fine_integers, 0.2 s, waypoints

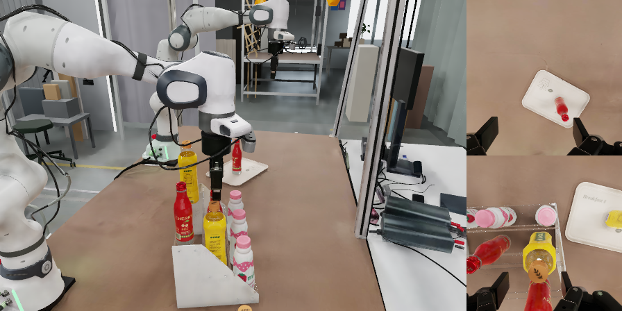R 514 -382 345, -2 -2 -100, 26 -97 1, 67. L 574 525 493, -4 -4 -100, 4 -100 4, 88. Camera 712 -1128 778, -18 90 -39, 98 20 0
51358,-38233,34525,30989,4059,-310,6660,57379,52491,49299,30979,677,-700,8760

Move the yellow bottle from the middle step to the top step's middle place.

51008,-38532,34040,31094,4440,-92,6722,57378,52492,49302,30980,679,-700,8760
